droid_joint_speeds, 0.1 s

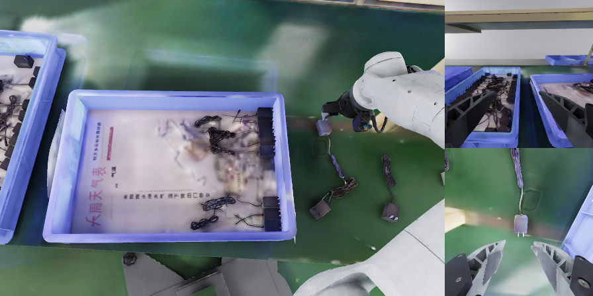R joints -128 30 82 -80 -55 -42 -7, 394 -547 100, 17 -4 -98, 20 98 -1, 52. L joints 104 -70 -149 -118 -11 38 -73, 360 410 262, 90 -35 -25, -36 -93 -2, 79. Camera 145 -59 868, 31 -17 -93, -35 -93 5

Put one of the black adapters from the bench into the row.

[-0.23, -0.01, 0.13, 0.06, 0.01, 0.08, 0.02, 0.46, 0.00, 0.00, 0.00, 0.00, 0.00, 0.00, 0.00, 0.00]
